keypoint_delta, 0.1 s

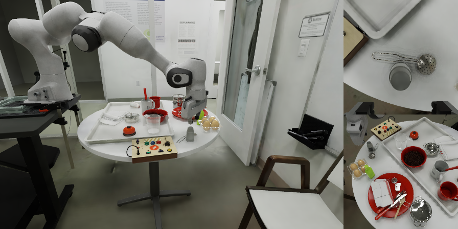R 111 323 782, 0 100 0, 56 0 83, 56. Camera 441, 0 35 94, 100 0 0

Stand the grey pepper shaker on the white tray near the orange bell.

R504500499498500497503500505
